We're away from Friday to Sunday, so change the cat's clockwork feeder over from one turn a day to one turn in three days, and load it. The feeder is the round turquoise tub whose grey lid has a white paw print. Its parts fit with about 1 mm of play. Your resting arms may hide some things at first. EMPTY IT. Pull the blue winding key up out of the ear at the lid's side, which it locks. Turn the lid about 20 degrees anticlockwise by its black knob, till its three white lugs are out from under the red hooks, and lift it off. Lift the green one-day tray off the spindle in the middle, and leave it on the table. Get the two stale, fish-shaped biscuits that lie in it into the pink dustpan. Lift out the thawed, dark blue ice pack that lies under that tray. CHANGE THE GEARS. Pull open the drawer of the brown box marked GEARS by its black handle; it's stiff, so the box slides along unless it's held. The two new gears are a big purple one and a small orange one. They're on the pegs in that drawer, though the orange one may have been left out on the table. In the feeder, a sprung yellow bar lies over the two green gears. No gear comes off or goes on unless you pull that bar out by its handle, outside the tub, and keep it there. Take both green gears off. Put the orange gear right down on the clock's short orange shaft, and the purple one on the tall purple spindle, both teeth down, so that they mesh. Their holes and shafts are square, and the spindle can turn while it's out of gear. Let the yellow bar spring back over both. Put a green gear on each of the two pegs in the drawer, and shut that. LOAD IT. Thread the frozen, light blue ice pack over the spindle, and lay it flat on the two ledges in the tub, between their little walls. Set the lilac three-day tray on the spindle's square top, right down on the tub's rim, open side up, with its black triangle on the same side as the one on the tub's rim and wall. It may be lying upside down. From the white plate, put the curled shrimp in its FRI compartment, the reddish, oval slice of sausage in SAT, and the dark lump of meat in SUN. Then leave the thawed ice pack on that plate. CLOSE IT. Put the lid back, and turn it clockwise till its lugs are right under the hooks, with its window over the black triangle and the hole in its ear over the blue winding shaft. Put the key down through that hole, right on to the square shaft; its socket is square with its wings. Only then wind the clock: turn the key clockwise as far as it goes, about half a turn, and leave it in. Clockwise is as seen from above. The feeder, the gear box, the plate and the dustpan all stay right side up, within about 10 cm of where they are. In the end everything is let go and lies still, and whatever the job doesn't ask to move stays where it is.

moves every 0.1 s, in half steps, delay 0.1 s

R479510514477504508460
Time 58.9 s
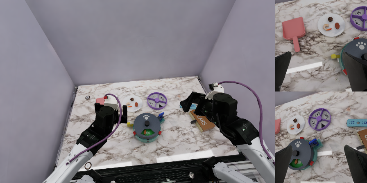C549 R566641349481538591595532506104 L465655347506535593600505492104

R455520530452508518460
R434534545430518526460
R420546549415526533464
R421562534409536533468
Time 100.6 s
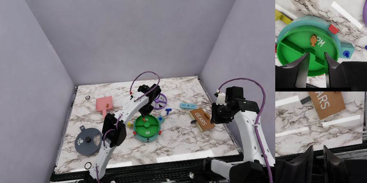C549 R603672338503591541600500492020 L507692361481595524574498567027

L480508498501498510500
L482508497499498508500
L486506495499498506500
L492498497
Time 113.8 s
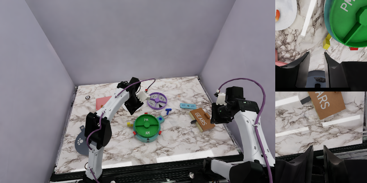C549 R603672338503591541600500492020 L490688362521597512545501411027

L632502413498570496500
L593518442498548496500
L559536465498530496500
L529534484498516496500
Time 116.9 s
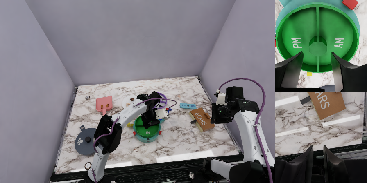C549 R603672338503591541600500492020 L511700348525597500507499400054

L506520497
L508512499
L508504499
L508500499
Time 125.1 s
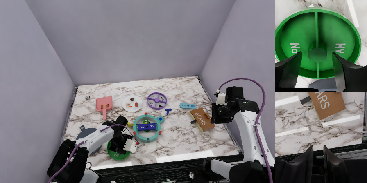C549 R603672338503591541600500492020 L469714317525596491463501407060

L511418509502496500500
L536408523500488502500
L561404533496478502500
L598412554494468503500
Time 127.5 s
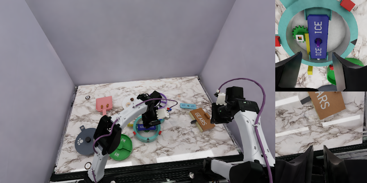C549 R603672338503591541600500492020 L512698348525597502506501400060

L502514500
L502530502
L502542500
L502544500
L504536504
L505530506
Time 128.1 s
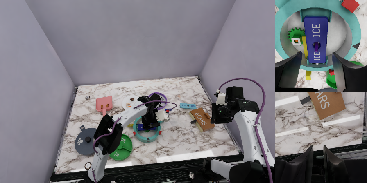C549 R603672338503591541600500492020 L512703347524597501506499400060

L505528506
L504530502
L502522502
L502512502
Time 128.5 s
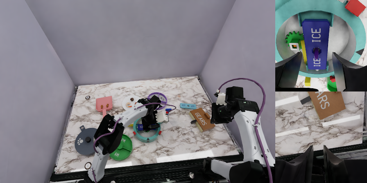C549 R603672338503591541600500492020 L512708347525597501506500400060

L504502504
L504500502
hold
hold
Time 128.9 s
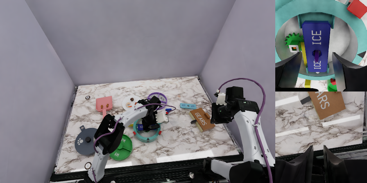C549 R603672338503591541600500492020 L512709348525597502506501400060

hold
hold
L500500500498502500471
L500500500498502500471
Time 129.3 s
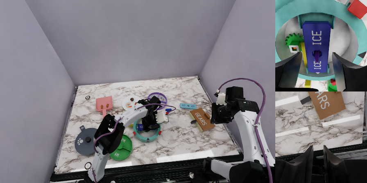C549 R603672338503591541600500492020 L512709348525597502506501400056

L500500500500502500478
L500500500498500500488
L500500500498500500488
L500500500498500500488
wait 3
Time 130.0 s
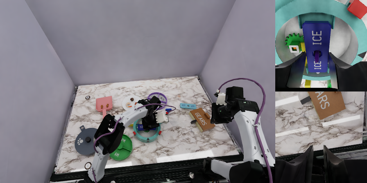C549 R603672338503591541600500492020 L512709348525597502506501400044

hold
L500484498
L500468498
L500452498
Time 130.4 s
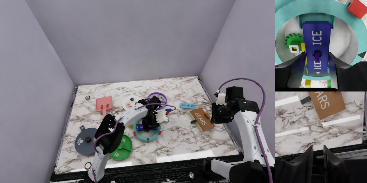C549 R603672338503591541600500492020 L512709348525597501506500400044

L500440500
L496434502
L490434501
L457434514
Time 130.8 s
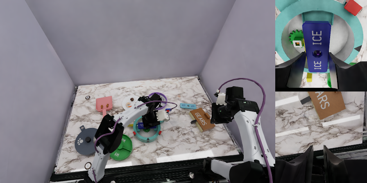C549 R603672338503591541600500492020 L512703348524597501506500400044

L429432530502498498490
L396444547
L373448560506496497490
L364456565508498495490
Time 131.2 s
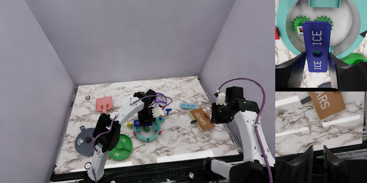C549 R603672338503591541600500492020 L503700352522597498508496400044

L364464563511500493490
L369482555509502493490
L375500550506504495490
L384520548506506495490
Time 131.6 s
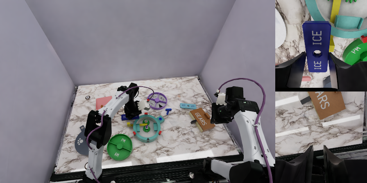C549 R603672338503591541600500492020 L482699363523597501514497401044

L391538553508506495490
L414560543506506495490
L435574537504506496490
L468568523504508496490
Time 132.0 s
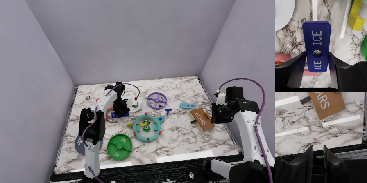C549 R603672338503591541600500492020 L464705370524597502516498401044

L489554517506508497490
L503540512508508495490
L503536510508506495490
L503524508506504497490
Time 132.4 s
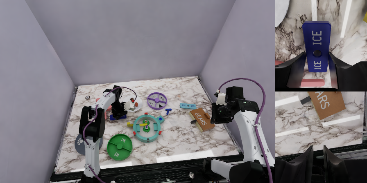C549 R603672338503591541600500492020 L461715371524597501514497401044

L503514506506504497490
L503504506504502496490
L502498504504502496490
hold
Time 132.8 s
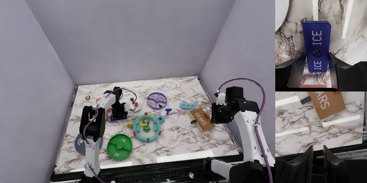C549 R603672338503591541600500492020 L461717372525597502514499401044

hold
hold
hold
R500500500500500500516 L502498498502502498514
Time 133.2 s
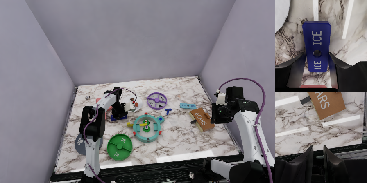C549 R603672338503591541600500492020 L461717372525597502514499401044

R500500500500500500516 L502498500502502498513
R500502500500500500512 L502498500502502498511
L500490504
L499490506
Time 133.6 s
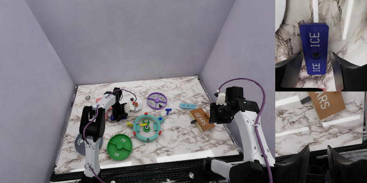C549 R603672338503591541600500492035 L462719372527596502512499401056

L498490504
R514502529498490500500 L498468502
R527502558496482500500 L498446502
R546514602494466499500 L506426501
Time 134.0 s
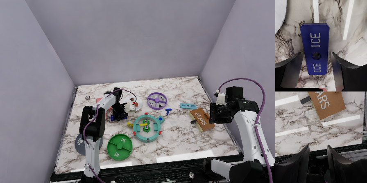C549 R604673339503592540600500493035 L462718372527596502512499401056

R559518633496454500500 L512408501502498498500
R561546640498444500500 L547404494503496492500
R555566635500438500500 L580408481501494486500
R540584602504446500500 L617422470498492478500
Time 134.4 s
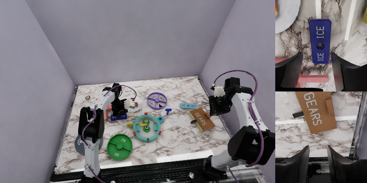C549 R613680356496595531599501511035 L464708374528596505512502401056

R528588577506456501500 L642432464498492474500
R516572550510470501500 L653440467499488468500
R507562531510480501500 L655446473501484464500
R503544516506488502500 L660450481505482460500
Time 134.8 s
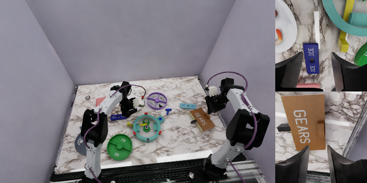C549 R617693367491595529596500529035 L484700368538592505511500401056

R501526512506494502500 L666456484506482458500
R499512510504496504500 L664466484506482456500
R498508506504496504500 L664472486506482456500
R496508500499498506500 L670476486506480454500
